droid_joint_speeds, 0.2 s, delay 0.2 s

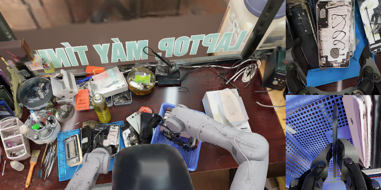R joints 0 -58 -18 -81 -6 1 67, 436 -161 71, 0 1 -100, 80 -60 0, 7. L joints 80 -65 -60 -113 72 28 -67, 406 163 75, 54 -7 -84, -12 -99 0, 93. Camera 33 13 1332, 45 -3 -89, -5 -100 0

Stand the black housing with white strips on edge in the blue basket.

[0.00, 0.00, 0.00, 0.00, 0.00, 0.00, 0.00, 0.81, -0.05, -0.02, 0.04, 0.09, 0.02, 0.00, -0.02, 0.28]
